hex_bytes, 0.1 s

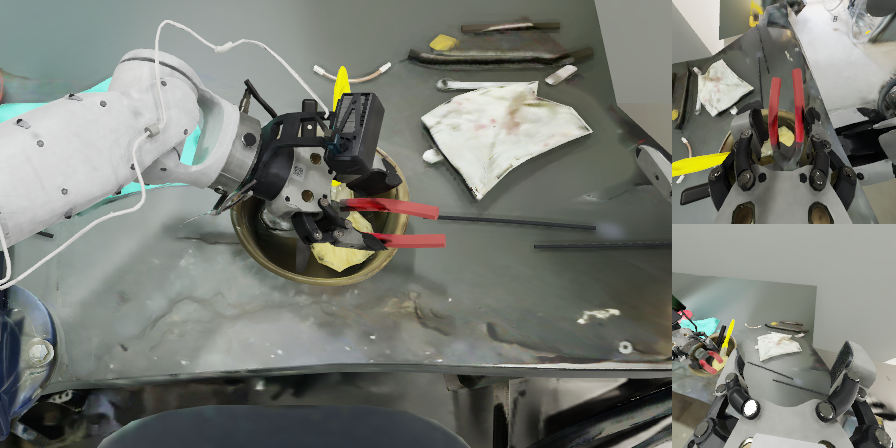R 363 595 326, -28 25 93, 96 -1 29, 120. L 106 755 302, 89 42 -18, -19 -2 -98, 52. Camera 875, 8 93 36, 100 -8 0

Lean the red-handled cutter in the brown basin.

8008008008008008000007B27FC80B7FC863803E72
